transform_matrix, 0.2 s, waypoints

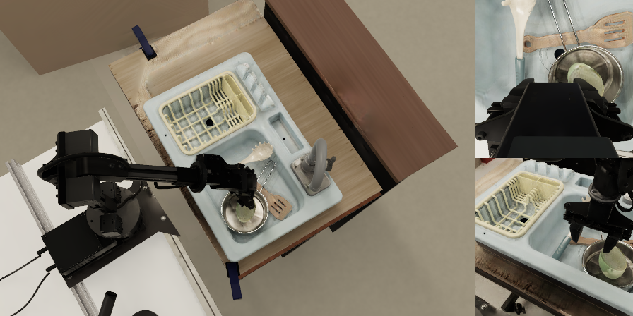R 228 -90 100, 6 12 -99, 9 -99 -11, 43. Camera 110 -278 1031, 16 25 -96, 84 -54 0
matrix: 0.994 0.093 0.060 0.228 0.085 -0.990 0.116 -0.090 0.070 -0.110 -0.991 0.100; gripper: 0.043

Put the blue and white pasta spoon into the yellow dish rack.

matrix: 0.995 0.033 0.092 0.233 0.019 -0.989 0.147 -0.066 0.096 -0.145 -0.985 0.098; gripper: 0.035
